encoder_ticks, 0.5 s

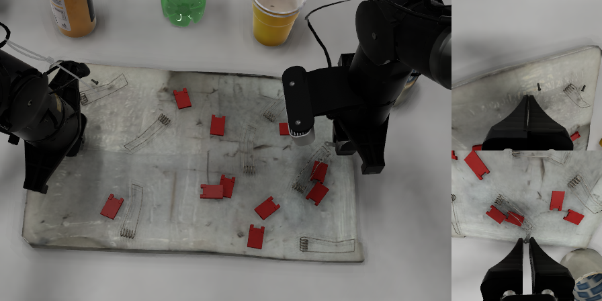R joints 19 115 -74 -1 57 -74, 339 -183 51, -4 0 -100, 100 9 -4, 7. L joints -26 109 -57 4 26 -105, 343 142 27, 26 -12 -96, 93 -23 28, 0. Camera -3 4 710, 44 -6 -89, 0 -100 7
2265,3352,1207,2036,2693,1203,7,1747,3283,1395,2094,2341,855,0

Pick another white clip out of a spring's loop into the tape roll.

2263,3349,1195,2037,2706,1206,0,1752,3301,1408,2089,2340,857,0
